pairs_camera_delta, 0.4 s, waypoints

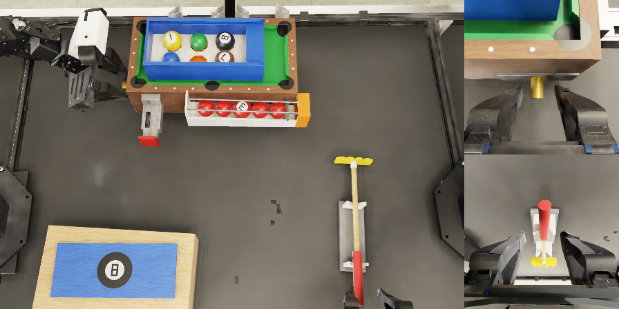R 208 223 670, 5 -19 98, -100 -5 4, 40. L -197 -127 801, 65 26 72, -2 94 -33, 36. Camera 782, -1 -33 -95

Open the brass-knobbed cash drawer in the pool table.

R: position x=-1 y=+4 z=+26 rotation rx=-0.2 ry=+0.0 rz=+0.5 grip=-1 | L: position x=+0 y=+0 z=-1 rotation rx=+0.0 ry=+0.1 rz=+0.1 grip=-36
